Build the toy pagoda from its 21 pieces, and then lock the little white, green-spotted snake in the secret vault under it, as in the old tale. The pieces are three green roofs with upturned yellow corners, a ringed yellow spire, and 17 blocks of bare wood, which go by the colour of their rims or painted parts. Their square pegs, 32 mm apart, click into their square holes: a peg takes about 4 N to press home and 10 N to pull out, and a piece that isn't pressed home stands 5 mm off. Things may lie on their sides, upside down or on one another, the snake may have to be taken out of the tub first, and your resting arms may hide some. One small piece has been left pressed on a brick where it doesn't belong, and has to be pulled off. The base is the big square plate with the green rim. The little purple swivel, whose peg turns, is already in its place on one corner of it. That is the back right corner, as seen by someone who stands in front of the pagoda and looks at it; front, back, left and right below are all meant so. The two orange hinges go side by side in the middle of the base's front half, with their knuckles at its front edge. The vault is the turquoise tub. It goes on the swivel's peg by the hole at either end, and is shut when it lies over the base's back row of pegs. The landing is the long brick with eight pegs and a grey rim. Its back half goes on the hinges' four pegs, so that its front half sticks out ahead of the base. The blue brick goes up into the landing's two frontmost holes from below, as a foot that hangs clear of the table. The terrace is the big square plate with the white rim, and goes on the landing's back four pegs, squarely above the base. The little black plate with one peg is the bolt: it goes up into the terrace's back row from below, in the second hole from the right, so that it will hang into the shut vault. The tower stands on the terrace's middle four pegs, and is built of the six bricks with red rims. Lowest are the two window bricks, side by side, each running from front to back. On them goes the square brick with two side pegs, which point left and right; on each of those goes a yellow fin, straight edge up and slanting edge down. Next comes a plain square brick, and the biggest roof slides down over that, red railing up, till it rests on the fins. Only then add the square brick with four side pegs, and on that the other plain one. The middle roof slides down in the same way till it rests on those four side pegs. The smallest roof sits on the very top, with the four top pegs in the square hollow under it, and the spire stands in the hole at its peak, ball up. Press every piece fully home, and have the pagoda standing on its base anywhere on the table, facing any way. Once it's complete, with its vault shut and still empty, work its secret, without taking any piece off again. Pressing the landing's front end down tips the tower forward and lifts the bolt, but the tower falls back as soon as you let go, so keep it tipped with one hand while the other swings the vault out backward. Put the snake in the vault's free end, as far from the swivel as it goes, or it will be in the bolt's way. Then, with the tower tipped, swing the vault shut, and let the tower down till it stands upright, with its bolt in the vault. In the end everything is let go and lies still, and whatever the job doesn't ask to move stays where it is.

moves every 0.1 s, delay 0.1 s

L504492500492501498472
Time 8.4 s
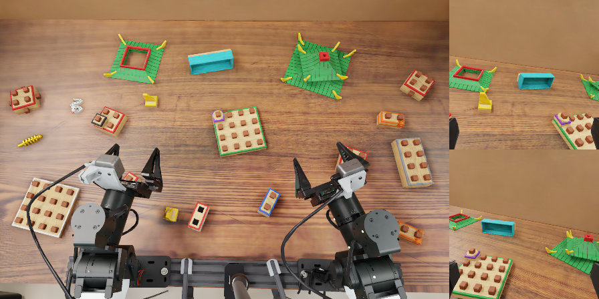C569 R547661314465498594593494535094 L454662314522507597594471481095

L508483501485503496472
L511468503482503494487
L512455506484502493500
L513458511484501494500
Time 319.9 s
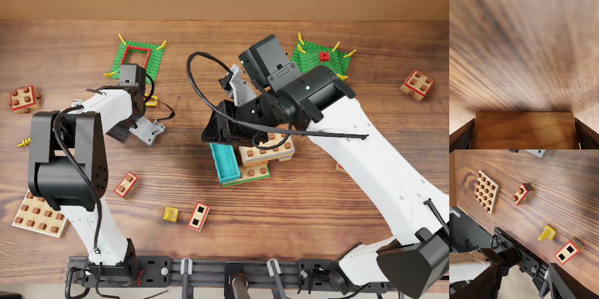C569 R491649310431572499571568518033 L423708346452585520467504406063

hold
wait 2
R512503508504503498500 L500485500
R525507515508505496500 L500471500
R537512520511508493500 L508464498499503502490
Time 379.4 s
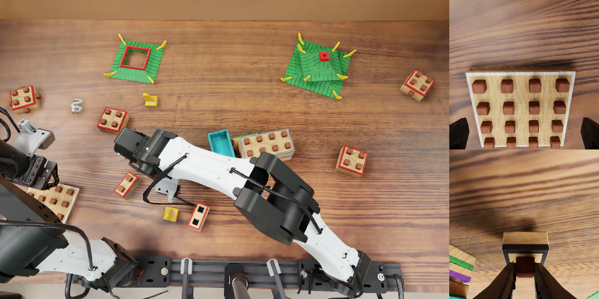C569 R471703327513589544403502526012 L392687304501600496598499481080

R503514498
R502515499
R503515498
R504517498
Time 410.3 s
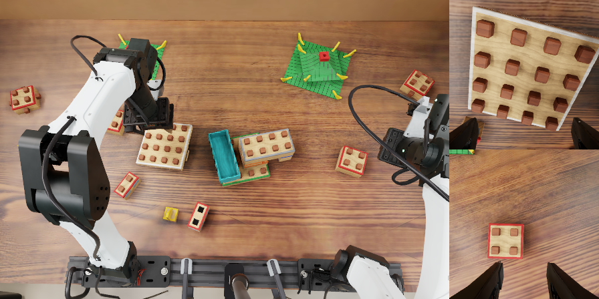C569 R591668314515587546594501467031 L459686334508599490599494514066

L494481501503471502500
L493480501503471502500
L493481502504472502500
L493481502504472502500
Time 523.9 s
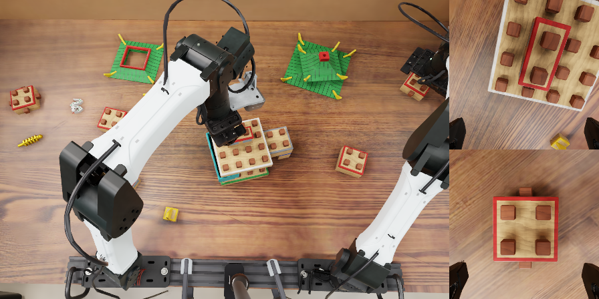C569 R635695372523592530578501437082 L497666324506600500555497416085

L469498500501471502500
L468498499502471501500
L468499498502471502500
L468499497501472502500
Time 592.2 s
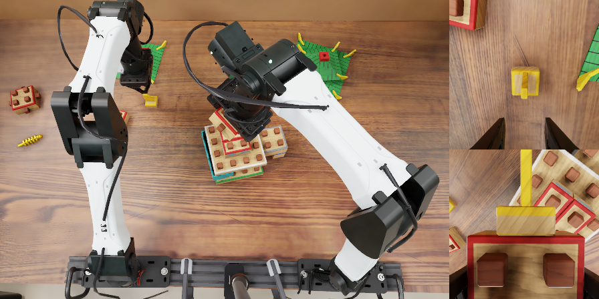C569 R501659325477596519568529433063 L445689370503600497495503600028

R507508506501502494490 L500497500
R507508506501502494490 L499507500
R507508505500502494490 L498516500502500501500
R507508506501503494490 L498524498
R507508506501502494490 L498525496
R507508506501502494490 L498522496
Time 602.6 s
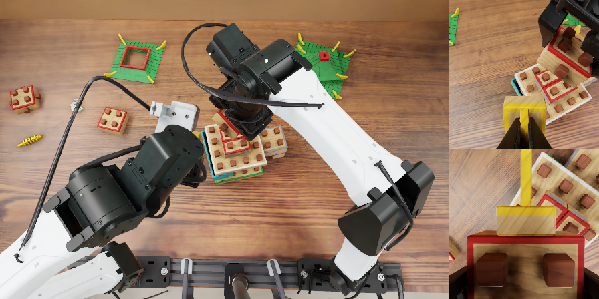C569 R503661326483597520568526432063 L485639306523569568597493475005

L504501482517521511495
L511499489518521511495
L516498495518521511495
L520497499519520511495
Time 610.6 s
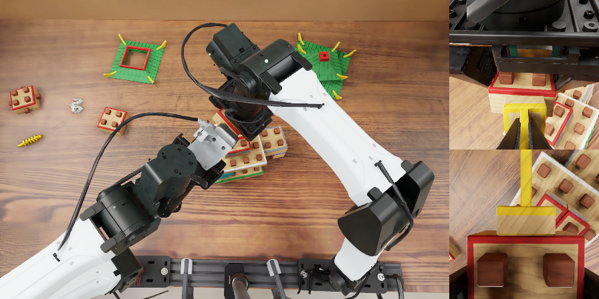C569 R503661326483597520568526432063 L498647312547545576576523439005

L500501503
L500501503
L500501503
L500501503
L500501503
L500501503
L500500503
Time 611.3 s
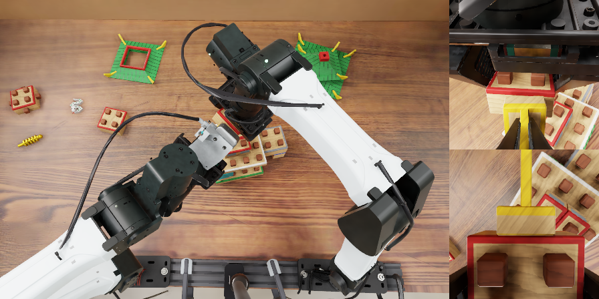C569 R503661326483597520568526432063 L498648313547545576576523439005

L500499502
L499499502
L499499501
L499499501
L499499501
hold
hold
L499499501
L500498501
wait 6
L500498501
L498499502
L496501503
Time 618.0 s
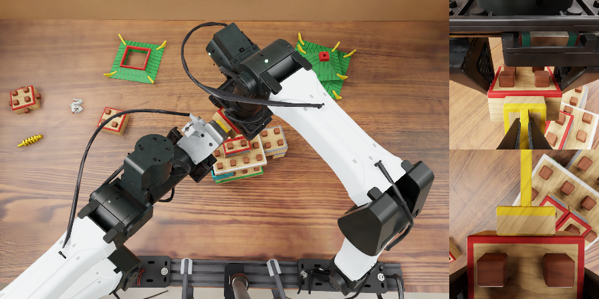C569 R503661327483596520569527432063 L497649315560538570569519430005

R486494487497496506490 L501511501497500503495
R485493486497495506490 L501510501497500503495
R483492483497495507490 L501510501497500502495
R480491481496494508490 L501510501497500502495
R479491480496493508490 L501510501497500502495
R479491480496493508490 L501510501497500502495
R479491480496493508490 L501510501497500502495
R479491480496493508490 L501510501497500503495
R479490480496493508490 L501510501497500503495
R479491480496493508490 L501510501497500502495
R479491481496493508490 L501510501497500502495
R479491480496493508490 L501510501497500502495
R479490480496493508490 L501510501497500502495
R477489478495493509490 L501511501496499503495
R475488476495492510490 L501512501496498504495
R474488474495491511490 L502512501496497504495
R472487472494490511490 L502513501495497505495
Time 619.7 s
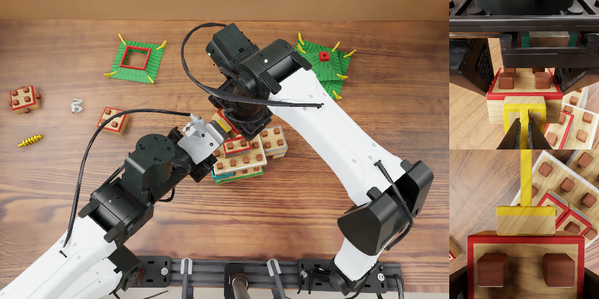C569 R503661326482596520568526432063 L497650315560538570569519430005

R470486470494490512490 L502514501494496505495
R470486471494490512490 L502513501494497504495
R471486471494490512490 L501513502495497504495
R471486471494491512490 L501513503495498504495
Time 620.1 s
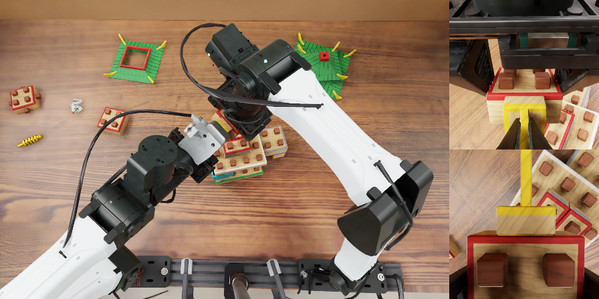C569 R503661326482596520569526433063 L497650315558539571570520432005

R471486471494491512490 L501514502495498504495
R471486471493491512490 L502514502495498504495
R471486471493491512490 L502513502495498504495
R471486471494491512490 L502514502495498504495
R471486471494491512490 L502514502495498504495
R476488476495493510490 L501510502496499503495
R480490480496494508490 L501507501497500502495
R484492485497495507490 L500504501498500501495
R489495489498497505490 L500501500499501500495
R493497494499498503490 L500501500499501500518
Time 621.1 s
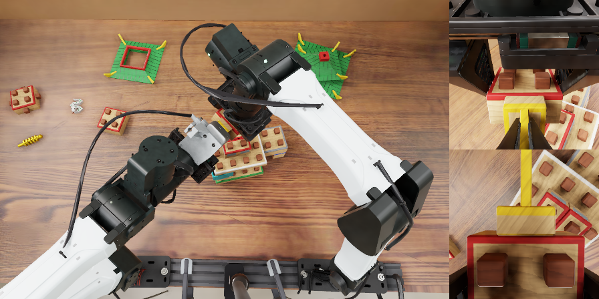C569 R503661326482596520569526433063 L497650315558539571570520432005

R498499497500499501490 L500502500499501500518
R499499498 L498496496500501499513
L498490491501502499500
L494488485
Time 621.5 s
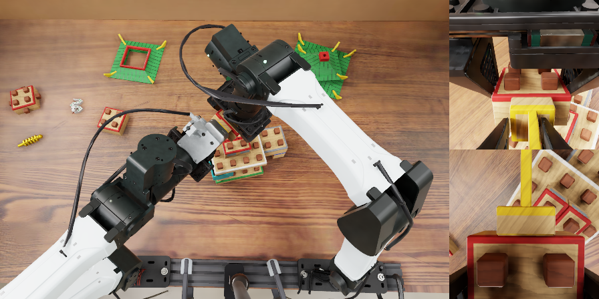C569 R502661325481597518570526433063 L496650316557540572571519432022

L492485481
L491484480502502498500
R501499501 L491483480502502498500
R502499501 L487485482500500500500
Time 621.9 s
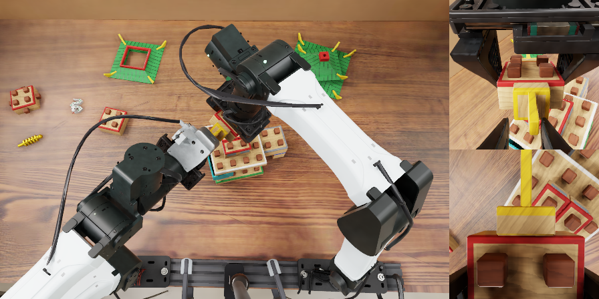C569 R502661325480597517570526433063 L492648311557540572571520433022

R502499501 L484485485498499501500
R502485501 L482487504496495504500
R502471501 L483486520495493505500
R498470505503501500490 L491491519495495505500
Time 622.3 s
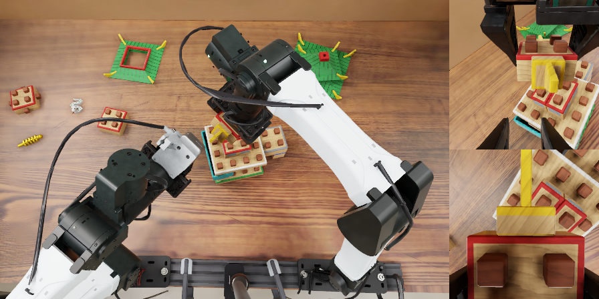C569 R503659323481597515570524433063 L485647310550546574575520437022

R498480507505495500490 L491499520493496505500
R503493503504488497490 L487499523492495505500
R504497502504487496490 L489495521494496504500
R505498502505484497490 L489497521493497504540
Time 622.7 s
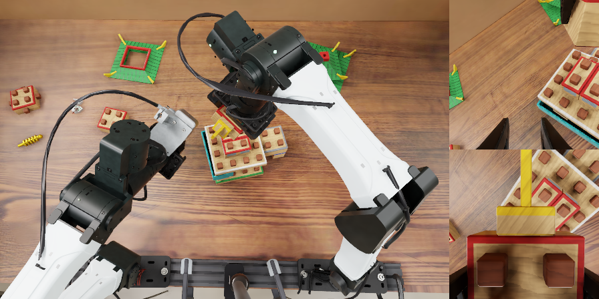C569 R503653322480597516574526438063 L478652319536558573580521444022

R507499501506482497490 L486501521491497504540
R508500500505483497490 L488496521493497502540
R510499499506482497490 L487499520492497501524
R511498498507482498490 L485501520491497501511
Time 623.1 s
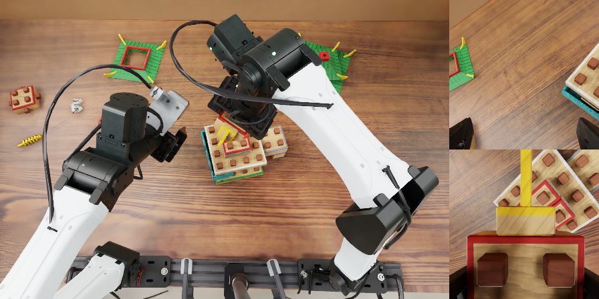C569 R504654321481597515585524453063 L470657327523570568584521449079

R511497497507483499490 L485501520492497500500
R512497497506483499490 L484502520492497500500
R512499498506482498490 L482503519491497499500
R512500499506483498490 L482503519491497499500
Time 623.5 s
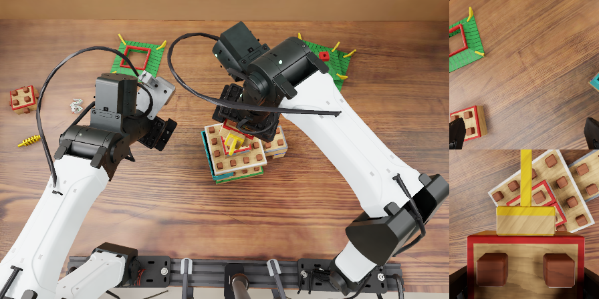C569 R507655319480597515593524471063 L461662334513579560587519455085

R512501499506482498490 L481505518491497498500
R513501499506482499490 L479506518491497497500
R513500499506483499490 L478507517491496497500
R512501498506483499490 L478508516491496496500
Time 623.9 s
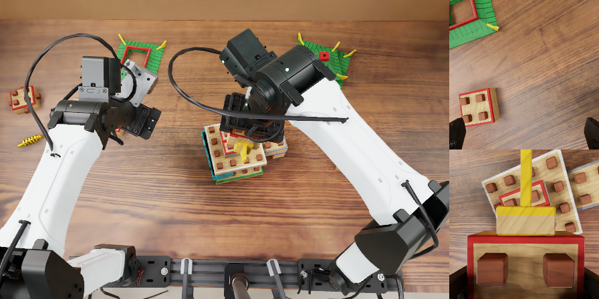C569 R510657318480597515597521490063 L450668339506587549591515462085

R511501497506482499490 L477509514491496495500
R512502497506482498490 L476510514491496495500
R509508500505484499490 L476511512491496494500
R507514503505486499490 L476511511492496493500
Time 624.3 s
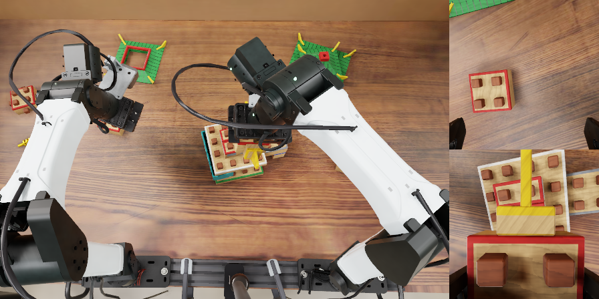C569 R512659316479597516598519509063 L438675343502593536595510470085

R505518504504487499490 L475512510492496493500
R503520505503492499490 L478512510493497493500
R501518507502496500490 L483512509495498493500
R501515507 L489509508496499494500
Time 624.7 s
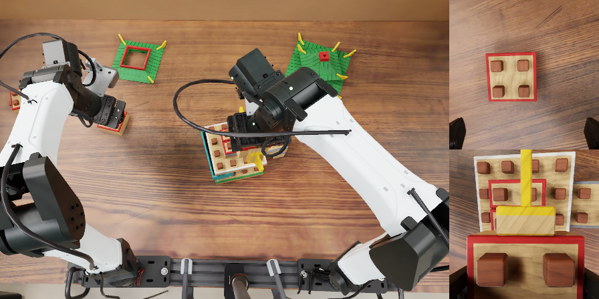C569 R512666317479597516596517522063 L426682344502597525597504478085

R501513507 L493506508498499494500
R502509506 L499501510500500495500
R503506505 L504501510501501495500
R503504505 L508502512502502495500
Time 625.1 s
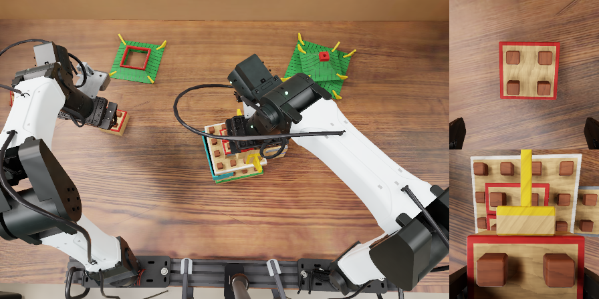C569 R512669318479596516596517524063 L421687344503598519598501482085

R503503505 L508503512502502496500
R503502505 L508504512502502496500
R503503505 L509504510502502496500
R503502505 L509505509502502496500
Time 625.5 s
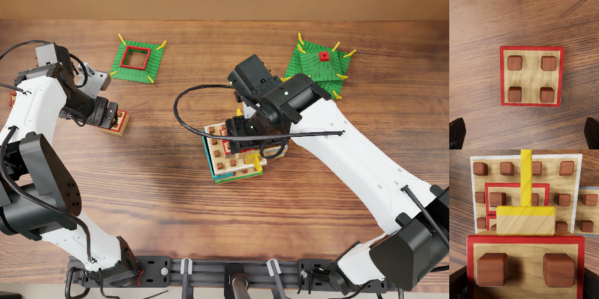C569 R512670318479596516595517524063 L421689346503598520598501482085

R503503505 L510507508501502495500
R503502505 L511507505500502495500
R503502505 L512506503499502495500
R503502505 L512503503500502495500
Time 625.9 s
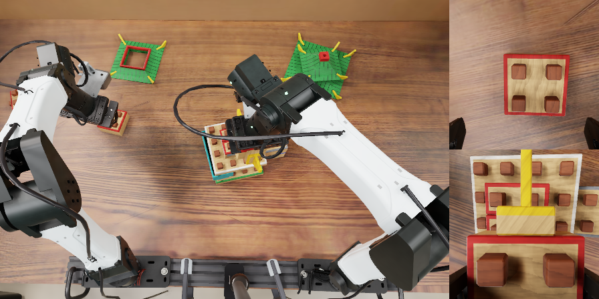C569 R512670318479596516595517524063 L421690347503598521598501482085

R503503505 L512503502500502495500
R503502505 L512503502500502495500
R502503504 L512503502500502495500
R502503503 L512503502500502495500
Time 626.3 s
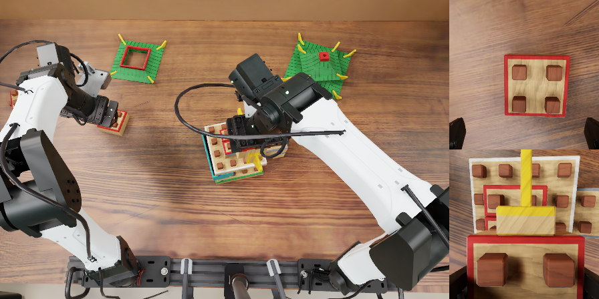C569 R512669318478596517596517524063 L421690347502598521598501482085

R502503503 L512503502499502495500
R502503503 L511503501499502496500
R502503503 L507502501499501497500
R502502503 L506500501
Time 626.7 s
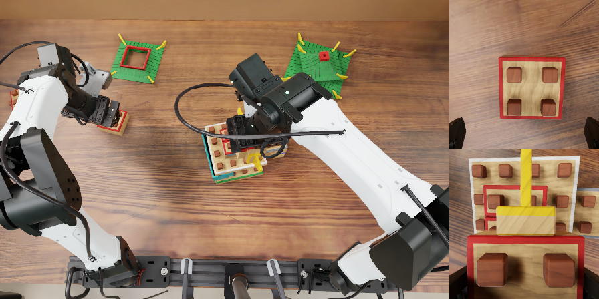C569 R512670318478596517596517524063 L422691348505598521598499481085

R501502502 L505500501
R500502501 L505500500
R500502501 L505500501
R500502501 L505500501
R500502501 L505500501
R500502501 L505500501
R500502501 L505500501
R500502501 L504499501
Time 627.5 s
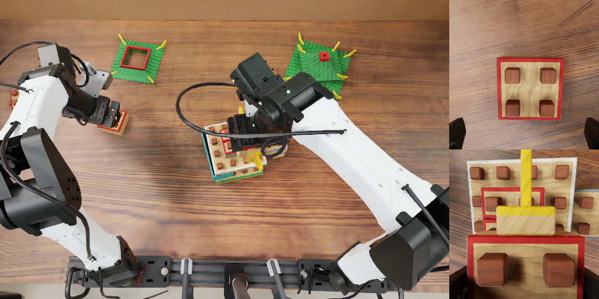C569 R512670319478596517596518523063 L422691347506598521598498481085

R500502500 L503498501
L502497502
L502497502
L502497502
L502497502
L502497502
L502497502
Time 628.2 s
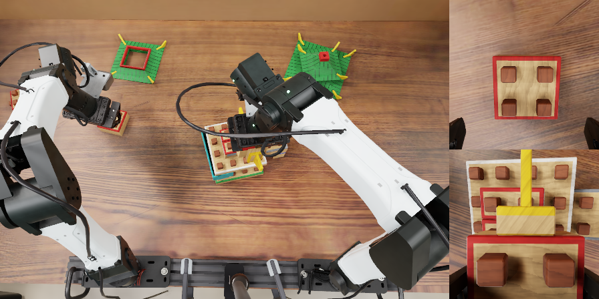C569 R512670319478596517596517523063 L422691347507598520598497481085

L501497502
L501497502
L500497502
L500498502
R495501508 L500497502
R491502514501501501490 L500497502
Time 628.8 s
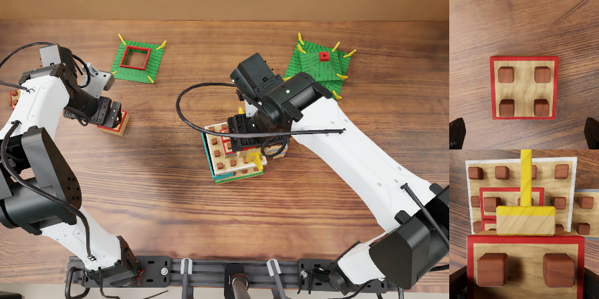C569 R512670319479596516596517523063 L423691347507598520598497480085

R490500515 L500497502
R489493517504501502490 L499497502
R490492517504501502490 L499497502
R490492517504502502490 L499497502
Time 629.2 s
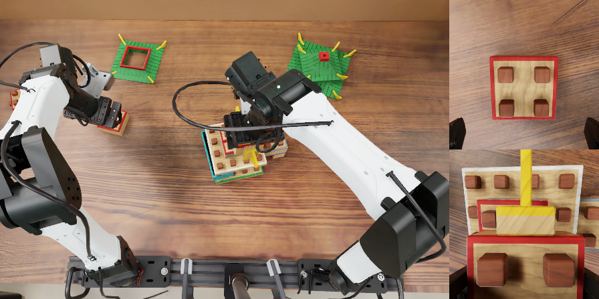C569 R510674322479597515596517522063 L423691347507598519598497480085

R491490516504502502490 L499497502
R492490515504502502490 L499497503
R494490513504502502490 L499497502
R495493510503502501490 L499498503
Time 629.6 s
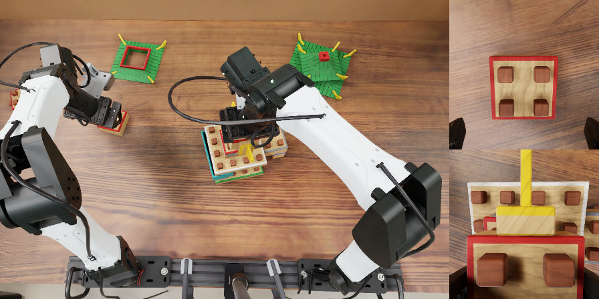C569 R508674325479596516596517522063 L423691347507598519598497480085

R495495508503502501490 L499498502
R495497508503501501490 L499498502
R496497506503501501490 L499498502
R497496504 L499498502
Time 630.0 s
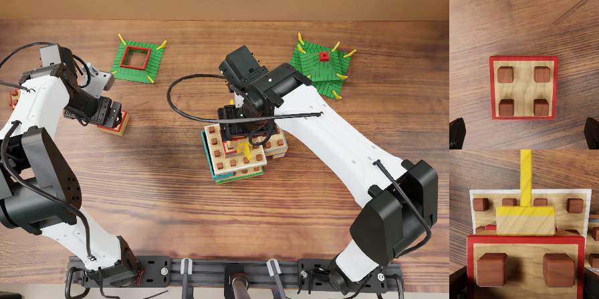C569 R507675327478596517596518522063 L423691347507598519598497480085

R498496503 L499498502
R499496502 L499498502
R499496502 L499498502
R499496502 L499498502
R499496502 L500498502
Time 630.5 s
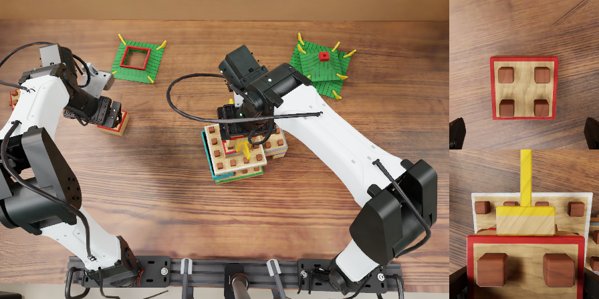C569 R507675327478596518596518522063 L423691347507598520598497480085

R498496501
R498496501
R499496502
R499496502
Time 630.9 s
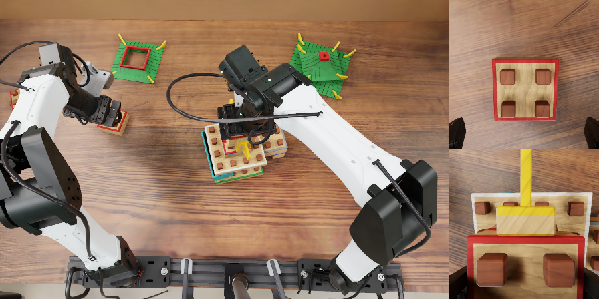C569 R507675327478596518596518521063 L423691348507598520598497480085

R499496502
R499496502
R499496502
R499496502
R499496502
R499496502
R499496502
R499497501
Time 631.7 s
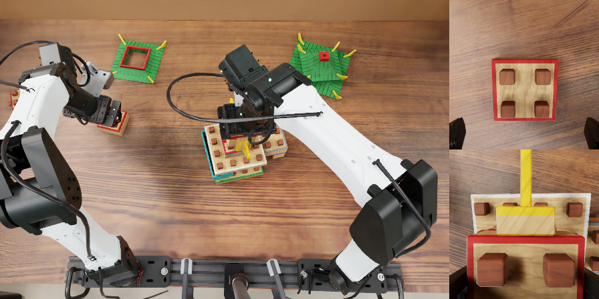C569 R507674327478596518596518521063 L423691348507598520598497481085

R499498500
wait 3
R499500499
R499501499
R498502499
R499502498
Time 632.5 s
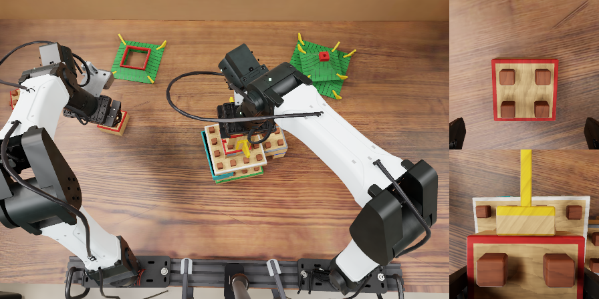C569 R507674328478596519596518521063 L423691348507598520598497481085

R500502497
R500503497
R500503497
R500503497
R500503496
R500503496
R500503496
R500503496
R500503496
R500503496
R500503497
R501503497
R502503498
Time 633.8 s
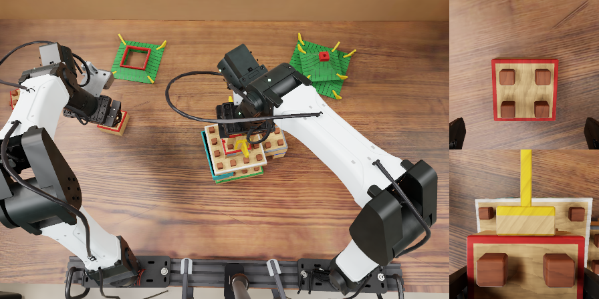C569 R506674328478595520596518521063 L423691348507598520598497481085

R502503497
R502503498
R502502498
R501502498
R501502498
R501502498
R501502498
R501502498
R501502498
R501501498
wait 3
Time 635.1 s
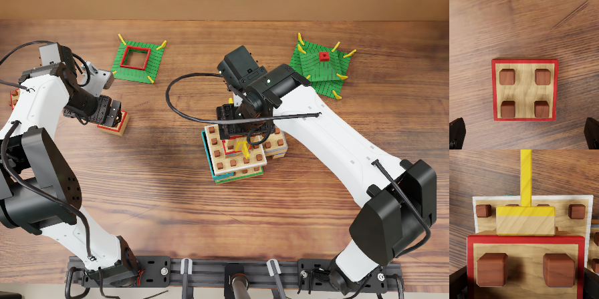C569 R506675327478596519596518521063 L423691348507598520598497481085

hold
R500499498
R499499497
R498499496
R497499495
R497499494
R497500494
